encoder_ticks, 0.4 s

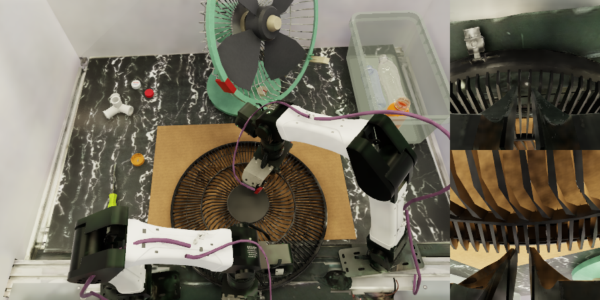R joints 42 111 82 -60 6 -101, 311 -99 57, 10 -7 -99, 61 79 0, 13. L joints -93 89 59 -62 12 101, -12 50 56, -20 5 -98, 23 97 0, 13. Camera -171 63 942, 50 -1 -86, -11 -99 -5
2525,3306,2980,1368,2117,904,13,988,3062,2719,1342,2183,3195,13

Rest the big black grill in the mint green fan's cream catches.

2528,3334,2969,1358,2092,906,0,931,3044,2715,1345,2185,3133,28
